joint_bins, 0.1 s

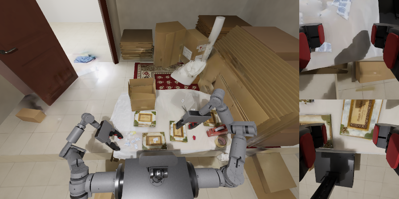R joints 1 56 47 -88 88 125 52, 416 -297 259, 13 16 -98, 2 -99 -15, 106. L joints -128 -52 123 -93 -81 100 57, 368 317 29, -18 -47 -86, -98 15 13, 106. Camera -81 49 1256, 64 -4 -77, -4 -100 2

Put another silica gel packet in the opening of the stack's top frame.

128 128 128 128 128 128 128 255 128 128 128 129 128 128 129 255
